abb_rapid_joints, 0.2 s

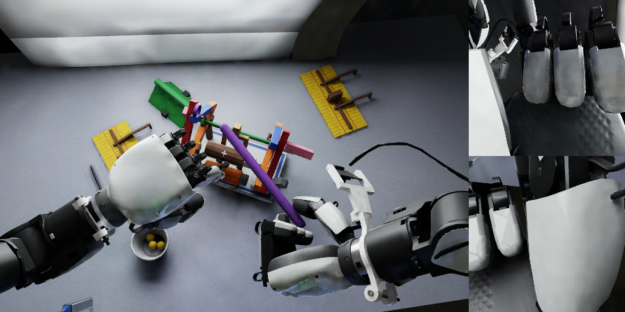R joints -4 -45 28 -147 52 -10, 310 -50 196, 67 5 -74, 49 -78 40, 12, tips 23 92 79, 27 57 84, 23 74 8, 40 72 -2, 58 70 -13. L joints 51 -46 47 21 -67 51, 352 69 202, -12 -76 -64, 50 -60 62, 33, tips 34 -101 70, 36 -46 78, 15 -76 6, 30 -74 -6, 46 -72 -18. Camera 166 40 744, 40 -2 -92, -6 -100 0
T_ROB_R: MoveAbsJ [-4.4,-45.3,27.5,-147.4,52.2,-10.3], vmax, fine, tool0;
T_ROB_R: g_MoveTo 12.4;
T_ROB_R: Set_thumb [22.9,92.2,78.6];
T_ROB_R: Set_index [27.2,56.7,83.6];
T_ROB_R: Set_middle [23.1,74.4,8.0];
T_ROB_R: Set_ring [40.5,72.0,-2.3];
T_ROB_R: Set_little [57.7,69.7,-13.0];
T_ROB_L: MoveAbsJ [51.5,-45.7,47.1,21.3,-67.2,50.7], vmax, fine, tool0;
T_ROB_L: g_MoveTo 33.3;
T_ROB_L: Set_thumb [34.3,-101.2,70.0];
T_ROB_L: Set_index [36.2,-45.8,77.7];
T_ROB_L: Set_middle [15.0,-75.9,5.8];
T_ROB_L: Set_ring [30.1,-74.2,-5.6];
T_ROB_L: Set_little [45.5,-72.4,-17.9];

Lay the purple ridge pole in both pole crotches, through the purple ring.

T_ROB_R: MoveAbsJ [-3.9,-49.4,26.7,-150.2,52.5,-7.5], vmax, fine, tool0;
T_ROB_R: g_MoveTo 0.0;
T_ROB_R: Set_thumb [22.9,92.3,78.6];
T_ROB_L: MoveAbsJ [52.4,-45.9,46.8,20.6,-68.0,51.3], vmax, fine, tool0;
T_ROB_L: g_MoveTo 31.3;
T_ROB_L: Set_thumb [34.3,-102.0,70.1];
T_ROB_L: Set_index [36.2,-45.2,77.8];
T_ROB_L: Set_middle [14.9,-75.9,5.7];
